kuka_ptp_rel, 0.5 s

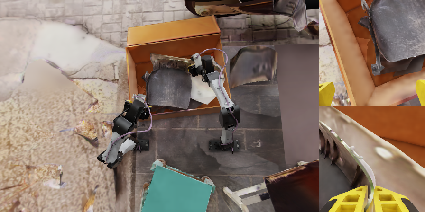R joints 17 118 101 -29 -25 2, 508 -83 174, 48 58 -65, 53 -79 -32, 5. L joints -33 70 101 -88 -16 -11, 223 219 348, 60 -5 -80, -26 -96 -13, 89. Camera 13 11 1443, 18 8 -98, 1 -100 -8

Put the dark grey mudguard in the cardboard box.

R: PTP_REL {A1 -0.01, A2 0.04, A3 0.25, A4 -0.36, A5 0.06, A6 -0.40}
R: GRIP(0.0)
L: GRIP(90.1)
